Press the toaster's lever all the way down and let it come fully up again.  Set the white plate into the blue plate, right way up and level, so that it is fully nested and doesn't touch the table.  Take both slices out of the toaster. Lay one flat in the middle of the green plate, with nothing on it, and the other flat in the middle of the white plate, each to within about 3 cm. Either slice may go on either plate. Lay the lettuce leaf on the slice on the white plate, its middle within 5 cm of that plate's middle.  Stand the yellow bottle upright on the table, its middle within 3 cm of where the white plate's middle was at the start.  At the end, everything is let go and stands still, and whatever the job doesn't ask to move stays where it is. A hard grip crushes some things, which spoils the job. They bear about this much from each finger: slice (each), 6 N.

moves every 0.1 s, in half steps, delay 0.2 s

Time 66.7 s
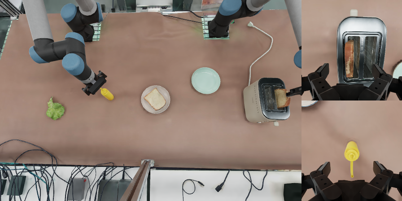C576 R416707323500600500436500423085 L676695305492600500400492504081

L498542498
L498546498
L496550498
L496554498
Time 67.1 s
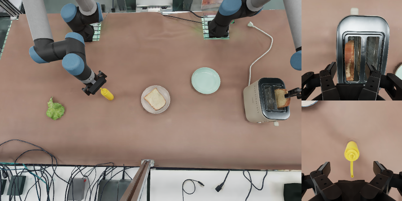C576 R416707323500600500436500423085 L676699305492600500400492504058

L496546500
L496534500500500500460
L498524500500500500460
L498516498500500500460
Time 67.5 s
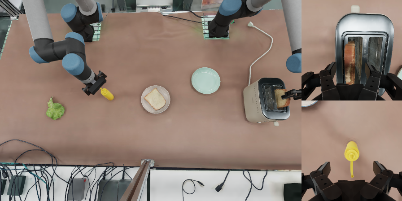C576 R416707323500600500436500423085 L676704305492600500400492504058

L498510498
L498508498502500502467
L498506498502500502483
L498506500
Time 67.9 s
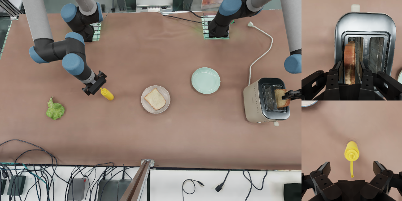C576 R416707323500600500436500423085 L676705305492600500400492504027

hold
hold
hold
hold
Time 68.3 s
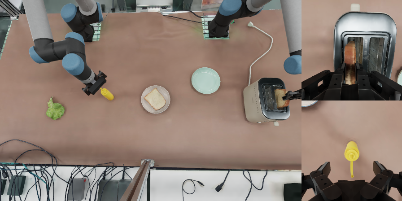C576 R416707323500600500436500423085 L675706305491600501400491504017

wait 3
L502486500
L502474500
L500462498
L500454498
L500448498
L500444500
L500448500
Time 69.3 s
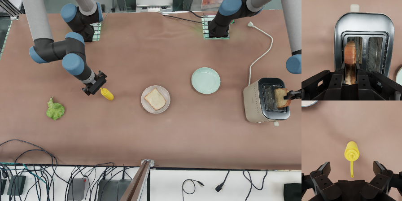C576 R416707323500600500436500423085 L676704305491600501401491504017

L500446500
L500444500
L500444500
L500442500
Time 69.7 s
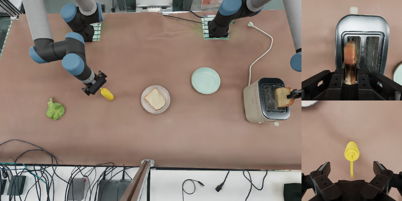C576 R416707323500600500436500423085 L676698305491600502401491504017

L500440500
L500440500
L500446500
L500446500
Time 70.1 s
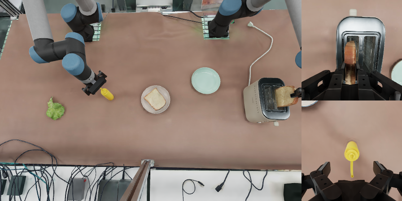C576 R416707323500600500436500423085 L676693305491600502401491504017

L500444500
L500442500
L500442500
L500440500
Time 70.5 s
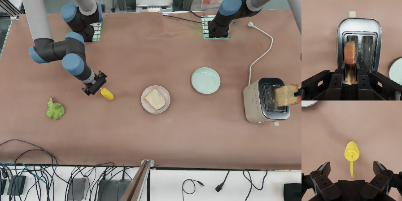C576 R416707323500600500436500423085 L676687305491600502401491504017

L500440502
L500446502
L492450506
L484452508
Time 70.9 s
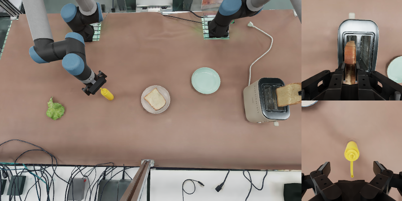C576 R416707323500600500436500423085 L676681304491600502401491504017

L476454512
L470456514
L468456516
L466456516
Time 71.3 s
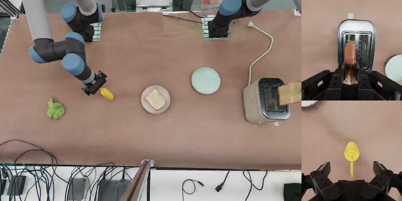C576 R416707323500600500436500423085 L674677305491600502401491504017

L464456518
L464458518
L464458518
L464458518
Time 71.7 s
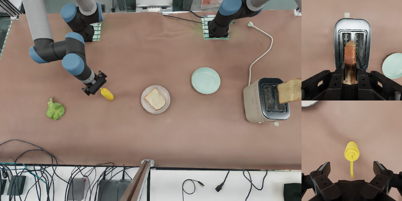C576 R416707323500600500436500423085 L671672307491600501401491504017

L464460518
L464460518
L464460518
L464458518
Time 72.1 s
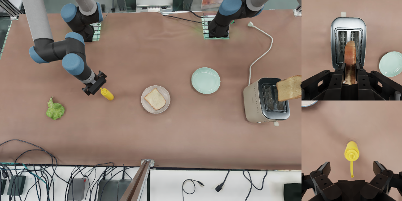C576 R416707323500600500436500423085 L667668309491600501401491504017

L464458518
L464458518
L472466514
L480474510
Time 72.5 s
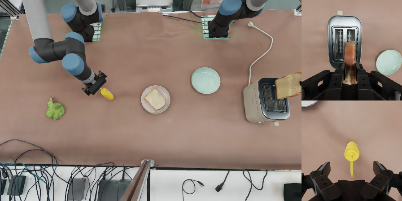C576 R416707323500600500436500423085 L663664311491600502401491504017

L488482506
L492486504
L496490502
L498494500
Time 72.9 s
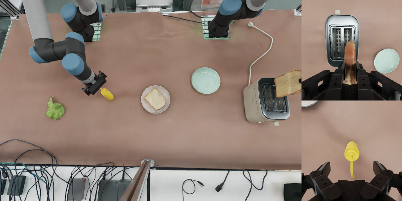C576 R416707323500600500436500423085 L660662312491600501400491504017

hold
hold
hold
hold
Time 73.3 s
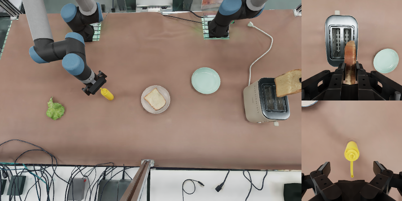C576 R416707323500600500436500423085 L660660313491600501400491504017

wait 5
L494512500502504500500
L470536498508514506500
L432574498516530514500
L388620504524548524500
L344662514534564536500
L306696530540578546500
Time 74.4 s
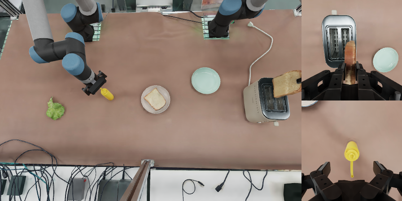C576 R416707323500600500436500423085 L657664312489599503401489509017

L340660530534564538500
L324672548536568544500
L310678568540570552500
L348642560532556542500
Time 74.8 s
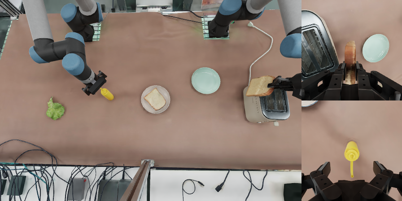C576 R416707323500600500436500423085 L638683314477595522410471533017

L332652578536560550500
L328654594536560554500
L318658612540560560500
L358624594532546548500
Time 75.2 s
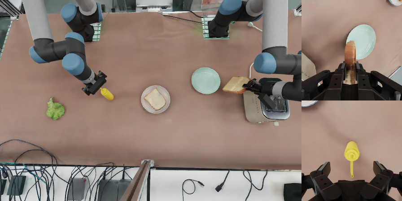C576 R416707323500600500436500423085 L618702320468585542429449548017

L366614598530542548500
L382598596528536544500
L396586590524530540500
L418568576520524532500
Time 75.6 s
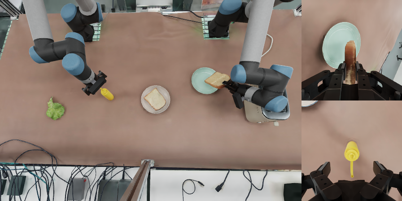C576 R416707323500600500436500423085 L599718332462570560453429553017

L444546554514516520500
L468528536510508512500
L482516522506504506500
L492508514
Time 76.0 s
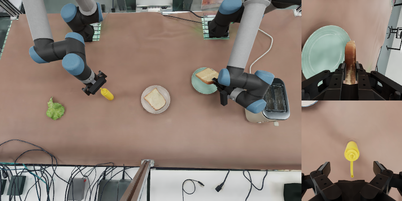C576 R416707323500600500436500423085 L589726340459560569469420551017

L496504510
L498504508
L498502506
L498502504
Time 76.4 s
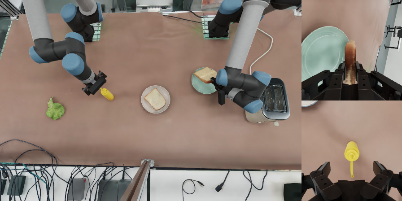C576 R416707323500600500436500423085 L587728342459558570472418550017

hold
hold
hold
hold
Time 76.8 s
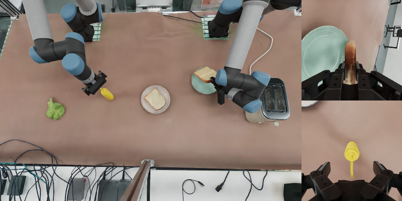C576 R416707323500600500436500423085 L587728342459557571472418550017

hold
L502512500
L502524500
L502534500
L502542498
L502546498
L502538498
L502526498
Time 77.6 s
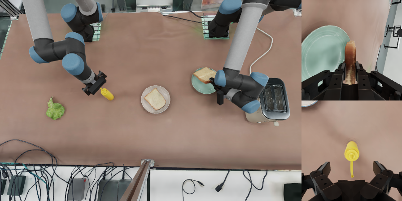C576 R416707323500600500436500423085 L587732342459557571472418550017

L502516500500500500523
L502508500500500500523
L502504500500500500523
L502502500500500500523
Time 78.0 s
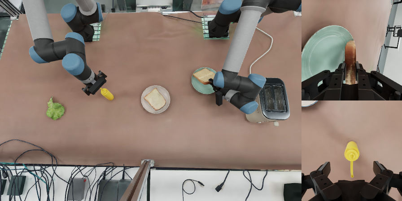C576 R416707323500600500436500423085 L587735342459557571472418550017

L502502500500500500515
hold
hold
hold
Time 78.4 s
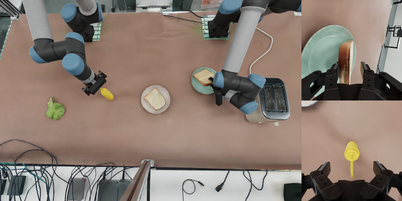C576 R416707323500600500436500423085 L587735342459557571472418549040

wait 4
L504510494
L506520488
L510530482
L510536478
L510536476
L510538476
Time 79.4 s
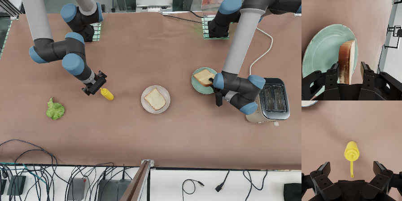C576 R416707323500600500436500423085 L588738342459557572472418549040

L510538476
L512540476
L512540476
L510536478
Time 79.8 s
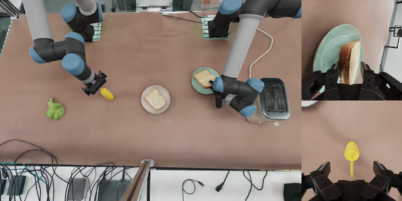C576 R416707323500600500436500423085 L589742339459557572472418549040

L512520472
L514506468
L518494462
L516490466
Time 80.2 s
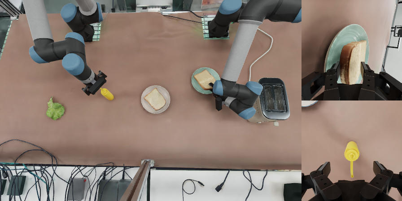C576 R416707323500600500436500423085 L590746337459557572472418549040

L514480468
L514472472
L512466474
L512460474
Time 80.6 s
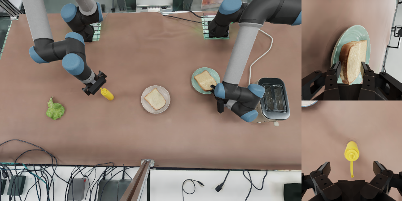C576 R416707323500600500436500423085 L592746333459557571472418549040

L510464478
L508460482498500500540
L504456488498500500540
L502450492498500500540
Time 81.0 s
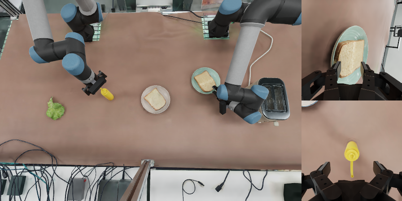C576 R416707323500600500436500423085 L594742331459557572472418549040

L500446494498500500540
L500444494498500500537
L500442496498500500522
L500442496498500500506
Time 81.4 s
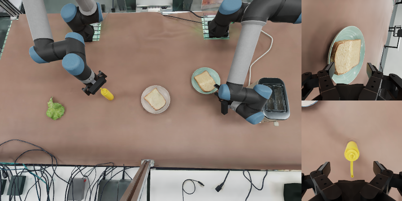C576 R416707323500600500436500423085 L594738330459557572472418549071

L500446496498500500505
L500458496
L500470496
L500480496
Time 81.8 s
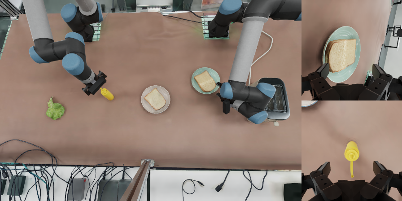C576 R416707323500600500436500423085 L594732330459557572472418549085

L500486496
L498488496
L498492496
L498496498
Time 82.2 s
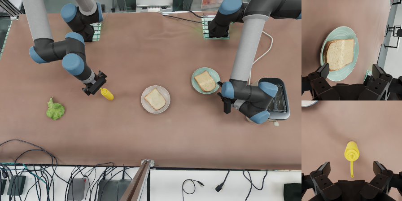C576 R416707323500600500436500423085 L595729330459557571472418550085

hold
hold
hold
hold
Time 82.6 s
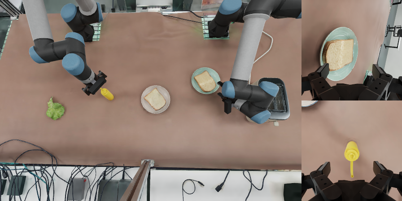C576 R416707323500600500436500423085 L594728329459558571472418550085

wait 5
R484506490
R440522466504500500500
R374544436508500500500
R292574407512500500500
R314566418510500500500
R252586413514500496500
R308566436510500496500
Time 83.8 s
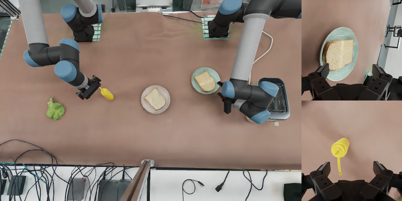C576 R404711317500600503436502423085 L594728329459558571472418550085

R244586439512500494500
R300568456510500494500
R236590465512500492500
R294570479510500492500
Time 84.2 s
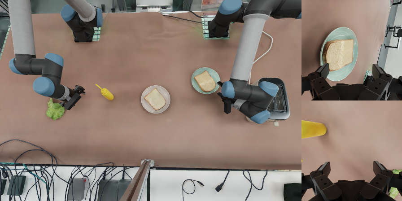C576 R378720308501600508436507423085 L594729329459557571472418550085

R238590493510502488500
R298570499508502490500
R256584517508502488500
R240590533506502486500
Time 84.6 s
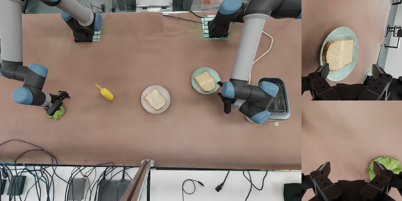C576 R350729305505599512436513424085 L594729329459557571472418550085

R290574531506500488500
R300572540504500488500
R346556536502500490500
R392540528502500494500
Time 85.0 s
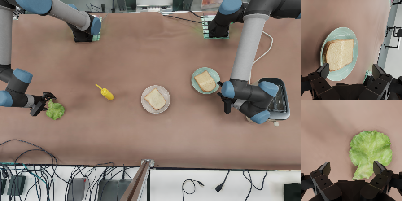C576 R322738307510598515437518425085 L594729329459557571472418550085

R432526518
R462516510
R480510504
R490506502
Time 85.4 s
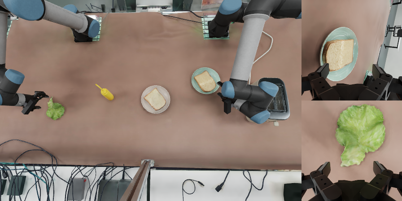C576 R308743311513598516437521425085 L594729329459557571472418550085

R494504500
hold
hold
hold
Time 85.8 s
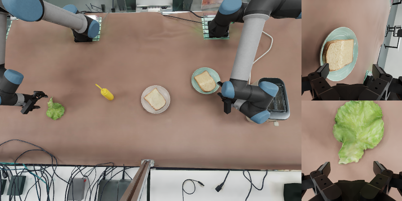C576 R306744311513598516437521425085 L594729329459557571472418550085

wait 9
R504510502500502500500
R504522504
R506534506500504500500
R508542508
R508540508
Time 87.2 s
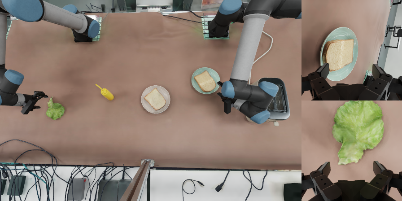C576 R306745311513598516437521425085 L594729329459557571472418550085

R510542508500504498500
R510544510
R510548510500504498500
R510550510500506498500
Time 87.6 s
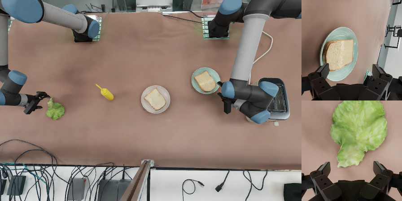C576 R306749312513598516436520426085 L594729329459557571472418550085

R508544510
R506534508
R504524506
R502516504500502500460
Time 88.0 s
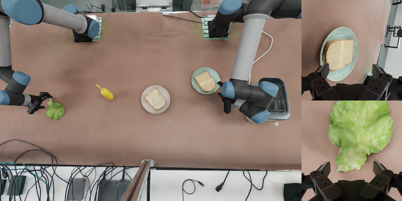C576 R308754313514598515435521427085 L594729329459557571472418550085

R500510504502500500460
R500506502502500500460
R498504502
R498500502500500500464
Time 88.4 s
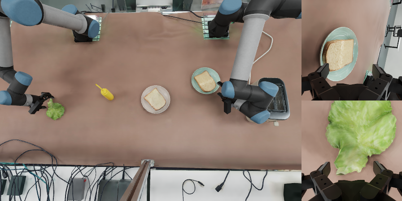C576 R308756313514598515434521428078 L594729329459557571472418550085

R498498500500500500476
R498498500500500500478
R498498500500500500478
R498498500500500500478
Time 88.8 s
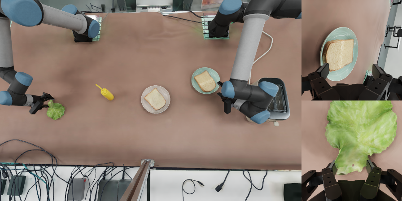C576 R308757314514598516434521428057 L594729329459557571472418550085

R500498498
R500498498
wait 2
R500486500
R500474500
R500464500
R500454498
R500450498
R500446498
R500444498
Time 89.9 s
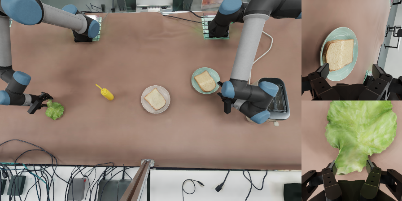C576 R308754314514598516434522428057 L594729329459557571472418550085

R500450498
R500462500
R500474500
R500482500
